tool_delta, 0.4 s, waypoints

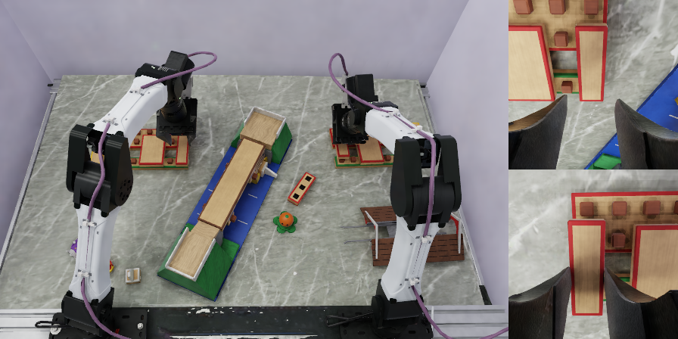R 264 915 663, -1 85 53, 100 0 3, 31. L -165 892 637, 2 97 26, 100 -2 1, 46. Camera 974, 3 85 52, 100 -3 0

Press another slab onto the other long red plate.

R491500502500498499469 L500500500500500500501
